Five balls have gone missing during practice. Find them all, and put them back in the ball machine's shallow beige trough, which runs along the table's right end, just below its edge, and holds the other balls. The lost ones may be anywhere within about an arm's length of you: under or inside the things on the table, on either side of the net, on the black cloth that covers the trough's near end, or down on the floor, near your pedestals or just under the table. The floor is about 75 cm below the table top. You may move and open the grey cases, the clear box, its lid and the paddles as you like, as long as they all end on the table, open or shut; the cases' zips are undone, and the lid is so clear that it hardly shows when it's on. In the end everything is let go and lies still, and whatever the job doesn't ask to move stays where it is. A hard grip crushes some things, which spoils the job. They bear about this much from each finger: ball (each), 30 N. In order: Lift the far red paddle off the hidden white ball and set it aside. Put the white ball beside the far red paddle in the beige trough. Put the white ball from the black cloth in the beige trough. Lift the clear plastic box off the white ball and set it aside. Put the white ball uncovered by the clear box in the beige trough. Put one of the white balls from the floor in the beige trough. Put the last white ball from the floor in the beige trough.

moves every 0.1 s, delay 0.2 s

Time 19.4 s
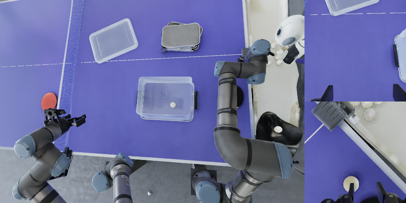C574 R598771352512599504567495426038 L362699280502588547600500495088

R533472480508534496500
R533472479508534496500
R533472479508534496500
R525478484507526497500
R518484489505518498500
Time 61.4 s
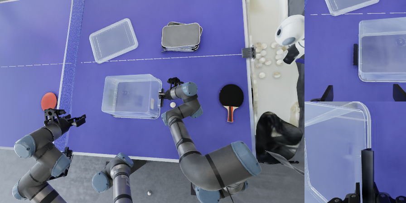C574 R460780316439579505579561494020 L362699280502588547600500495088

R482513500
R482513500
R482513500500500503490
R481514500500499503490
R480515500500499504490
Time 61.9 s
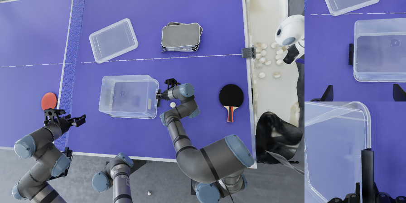C574 R454783316436577505577564494020 L362699280502588547600500495087

R479515500500499504490
R479515500500500504490
R479515501500500504490
R484512500500500503490
R488513500500500504490
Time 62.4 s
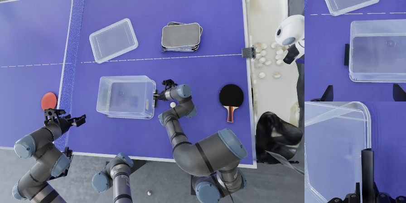C574 R449787316433574505574567494020 L362699280502588547600500495087

R492515500500500504490
R495512500500500503514
R497510499500500502513
R498506499500500501513
R499504499500500501513
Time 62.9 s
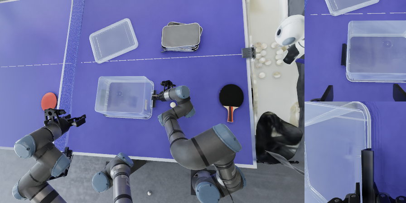C574 R445791317431572505572570495020 L362699280502588547600500495087

R500503499500500500508
R500503499
R501503499
R501503499
R501502499
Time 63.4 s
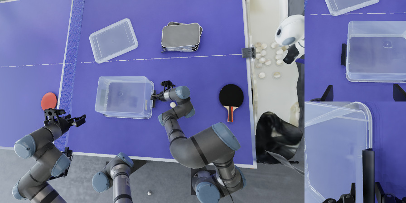C574 R445791317430571506571570495034 L362699280502588547600500495087

hold
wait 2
R514485499
R527471498
R533474498499501493500
R533482497498502486500
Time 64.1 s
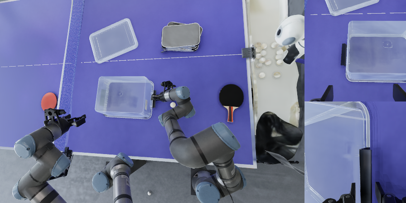C574 R446792316430572505571570495034 L362699280502588547600500495087

R525491498498502486500
R522498496497501483528
R521502495497501482528
R518502495498501482528
R519501494498500482528
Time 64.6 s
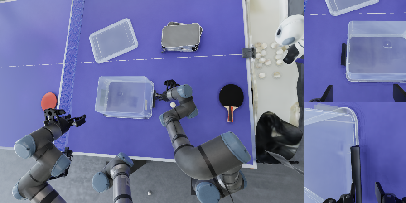C574 R454787315439579505579561492034 L362699280502588547600500495087

R520499493498500482514
R522498493499500481500
R518497494499500485500
R518496494499500486500
R518495494499499486500
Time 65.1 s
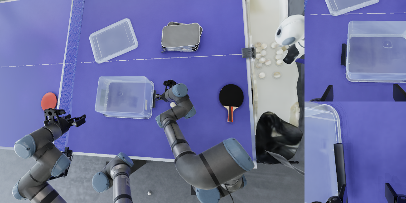C574 R460789313456590503589544490062 L362699280502588547600500495087

R520494493499499485500
R520494493500499486500
R520493493500498486500
R519492493500498487500
R518491494500498488500
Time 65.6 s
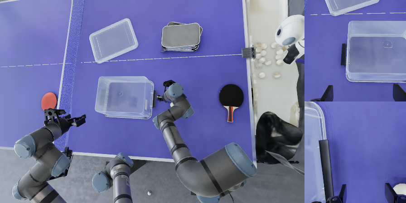C574 R466788311470595501595530491062 L362699280502588547600500495087

R517491494500498489500
R515491495500499490500
R514492495500499491500
R510493497500499493500
R509493497500499494500
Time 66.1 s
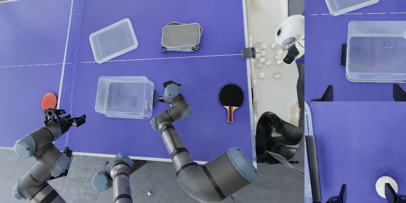C574 R472786308482598500598517492062 L362699280502588547600500495087

R508493498500499495500
R508493498500499495500
R507493498501499495500
R507494498501499496500
R506494498501499496500
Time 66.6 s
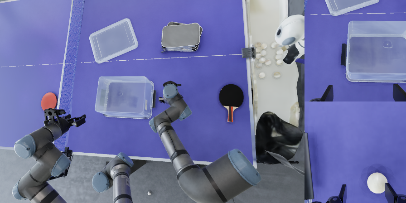C574 R475785307489599500599511493062 L362699280502588547600500495087

R506495498500500497500
R506495498500500497500
R505496498500500497500
R504495498
R504495499500500497500
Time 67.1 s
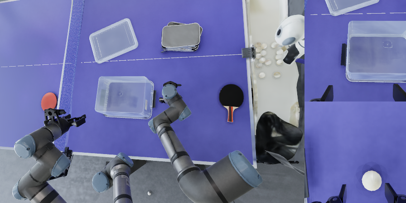C574 R477784306493600500600507494062 L362699280502588547600500495087

R503495499
R503496499
R503495500500499498500
R503496500
R503495500501499498500
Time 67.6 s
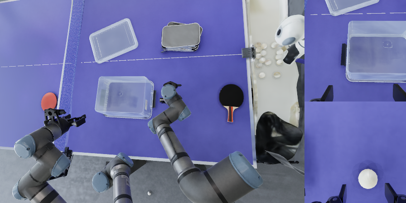C574 R479783306496600499600504494062 L362699280502588547600500495087

R503496500
R503495499501500498500
R503496499
R503497498500500498500
R502497499
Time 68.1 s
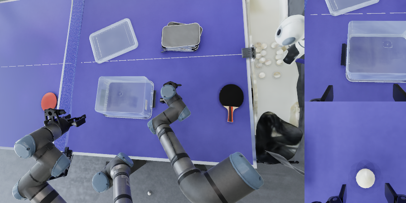C574 R480783306498600500600502495062 L362699280502588547600500495087

R501498499
R501498500
R500497500
R500497501
R499498501
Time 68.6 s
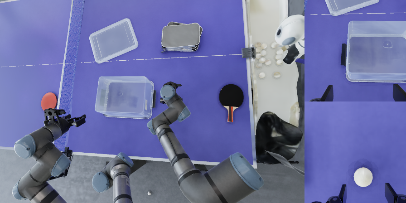C574 R480782305500600500600500495062 L362699280502588547600500495087

hold
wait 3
R500506500
R500512499
R500518499
R501524498
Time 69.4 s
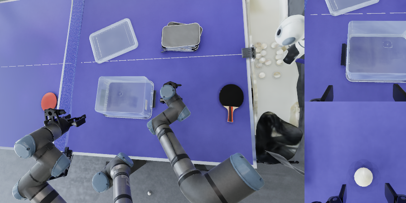C574 R480782306500600500600500495062 L362699280502588547600500495087

R501526497
R501524498
R501524498
R501524498
R501525498
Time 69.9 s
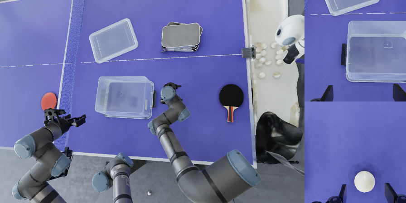C574 R480787305500600500600500495062 L362699280502588547600500495087

R501526498
R501523498
R501520498
R501516498
R501512499500500499476
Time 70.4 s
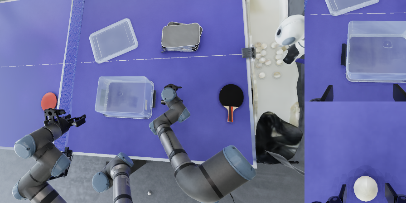C574 R480794305500600500600500495062 L362699280502588547600500495087

R501508499500500499476
R501505499500500499476
R501504499
R501503498499500500490
R501503498
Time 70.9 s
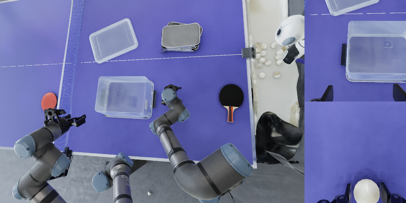C574 R480797305500600501600500495043 L362699280502588547600500495087

R501503498
R501502498
R501502498
R501502499
R501501499
R502501499
R504480500
R506460501500501500500
R518445508503505502500
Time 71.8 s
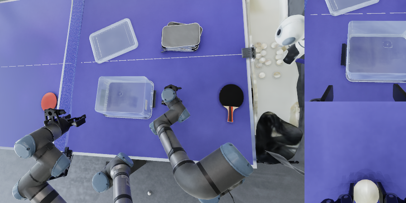C574 R480797305500600500600500495038 L362699280502588547600500495087

R530436515506509503500
R543436520508514505500
R553439523509517505500
R559441524510518506500
R563442523510519506500
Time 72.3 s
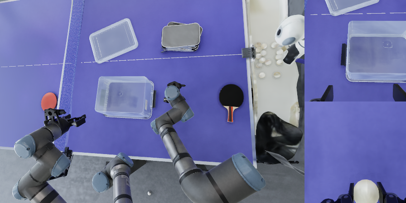C574 R486783308498600503599502489038 L362699280502588547600500495087

R565443521511519506500
R567443519511519506500
R551457514509515504500
R535469510506510503500
R520482506504506502500
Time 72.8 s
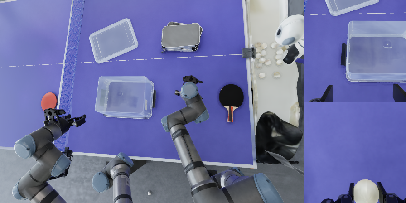C574 R505766314494599515595510471038 L362699280502588547600500495087

R511489503502503501500
R505494502
R503496501
R501497501
hold
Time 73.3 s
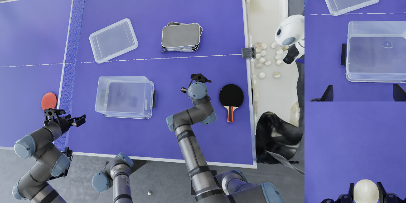C574 R511761316493598519593513465038 L362699280502588547600500495087

hold
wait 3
R508502506500502499500
R531506525500510498500
R568513551500522496500
R616524575501536494500
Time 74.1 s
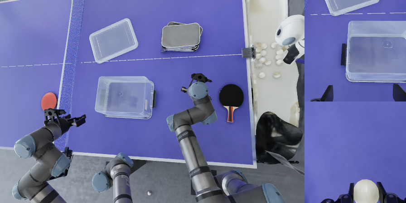C574 R512760317493598520592513464038 L362699280502588547600500495087

R604522566501532495500
R646533574501542493500
R614526553501532495500
R659539555501541493500
R626532539501532495500
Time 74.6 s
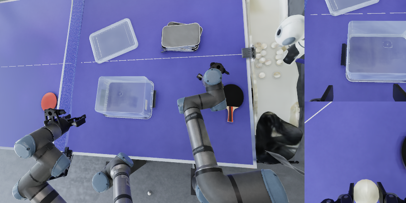C574 R540765335505598520578509438038 L362699280502588547600500495087

R596525527501524496500
R636538523501532495500
R608531515501525496500
R662548509501537494500
R630540503500529495500
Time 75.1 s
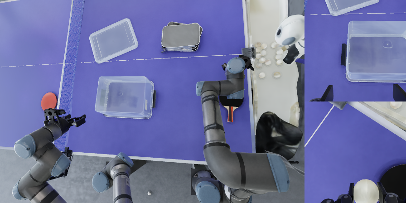C574 R577774347516597518554507416038 L362699280502588547600500495087

R599531500500522496500
R628542488500528495500
R599533488500522496500
R631546475500529494500
R602537478500523495500
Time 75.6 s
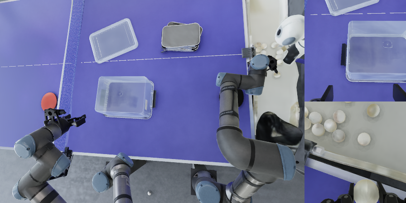C574 R615785348525596512527505404038 L362699280502588547600500495087

R610541470500524495500
R593535472500520496500
R568527478500515497500
R544518484500510498500
R524511491500505499500
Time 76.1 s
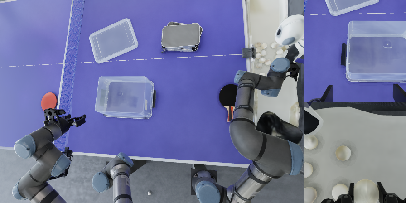C574 R650798340533594504501504400038 L362699280502588547600500495087

R512506495
R506504497
R504503499
R502502499
hold
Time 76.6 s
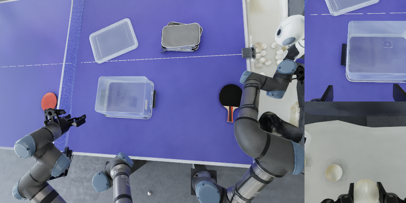C574 R656800338534594503497504400038 L362699280502588547600500495087

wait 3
R501505500
R503511501
R505517501
R507520501
R508521501
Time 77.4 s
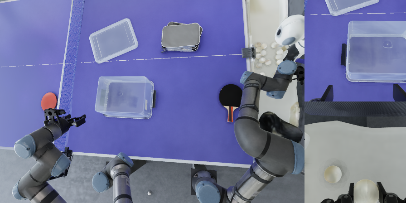C574 R656801338534594503497504400038 L362699280502588547600500495087

R508521501
R508522501
R508522501
R508523501
R508523501
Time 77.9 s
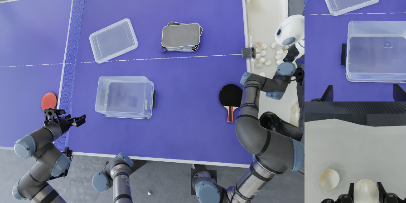C574 R659808338534594503497504400038 L362699280502588547600500495087

R508523501
R508522501
R506516501500501500512
R504511501500501500512
R503506501500500500512
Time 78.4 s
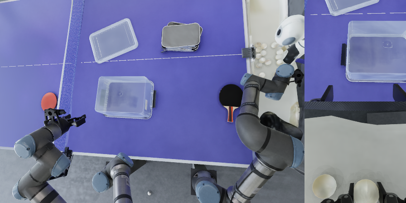C574 R661815338534594503497504400038 L362699280502588547600500495087

R502503500500500500512
hold
hold
hold
hold
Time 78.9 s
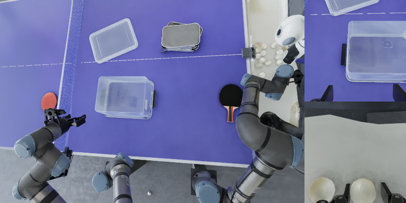C574 R662817338534594503496504400050 L362699280502588547600500495087

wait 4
R493482500
R487464499
R480447498500500500512
R476435499500500500512
R480448499500500500512
R486463499500500500512
R491478499
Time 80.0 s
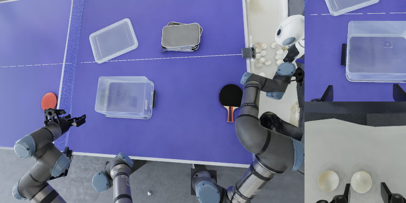C574 R658804338534594503497504400061 L362699280502588547600500495087

R495489499
R497494500
R498497500
hold
hold
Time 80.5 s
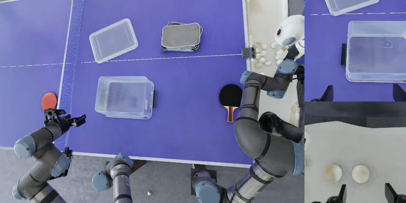C574 R656799338534594503497504400062 L362699280502588547600500495087

hold
R501502500
hold
hold
hold
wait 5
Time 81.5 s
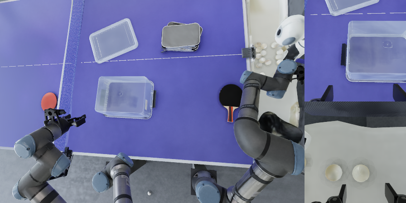C574 R655799338534594503497504400062 L362699280502588547600500495087

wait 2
L492500502498500501500
L469501508494498504500
L435503516488497507500
L397508524481495511500
L362515530474495515500
L383514525478496512500
L368521526475496514500
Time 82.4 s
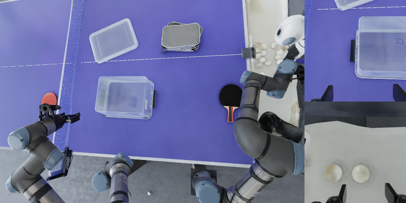C574 R656799338534594503497504400062 L348700283496592539600505497087

L360528525473496514500
L388524520479497511500
L384530518478498511500
L394531515479498509500
L411528512482499508500
